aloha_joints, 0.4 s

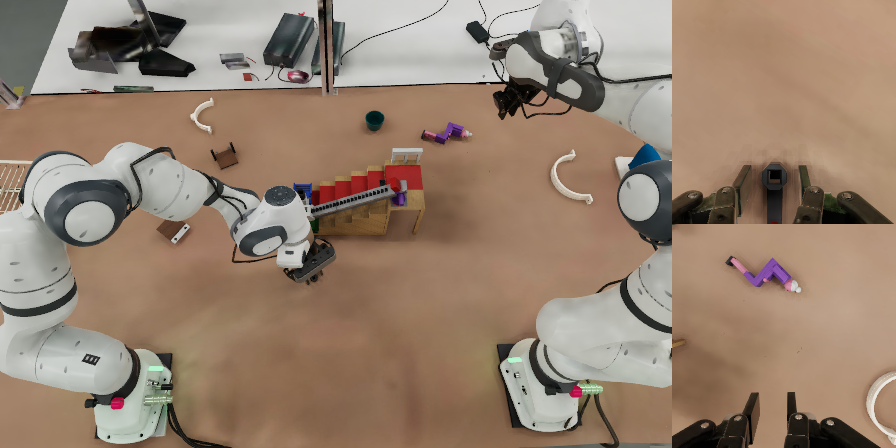R joints -24 16 30 -100 -7 113 -11, 621 -480 286, 0 1 -100, 35 -94 -1, 27. L joints -14 35 -39 -130 17 154 82, 267 58 18, -22 -15 -97, -58 82 0, 43. Camera -157 -10 1206, 44 0 -90, -2 -100 -1
[-0.249, 0.604, -0.685, -2.265, 0.290, 2.692, 1.436, 0.49, -0.411, 0.275, 0.523, -1.751, -0.126, 1.970, -0.200, 0.31]

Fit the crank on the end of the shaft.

[-0.249, 0.604, -0.685, -2.265, 0.290, 2.692, 1.436, 0.03, -0.411, 0.275, 0.523, -1.751, -0.126, 1.970, -0.200, 0.30]
